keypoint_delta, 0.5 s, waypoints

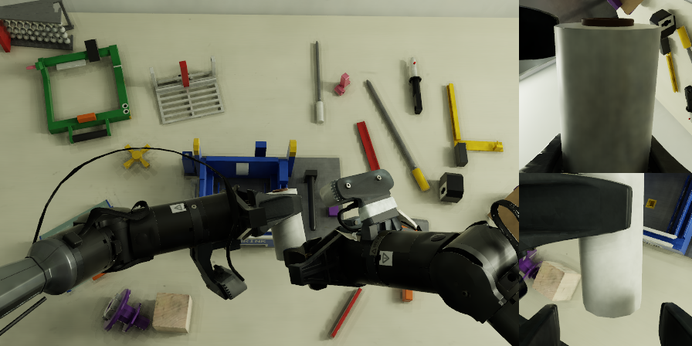R 87 620 181, -53 80 28, 83 42 37, 57. L 56 633 246, 93 22 30, -32 87 36, 40. Camera 849, 3 91 42, 100 -4 0

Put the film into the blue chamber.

R481534510506503501499499497 L500500500513465485487535515
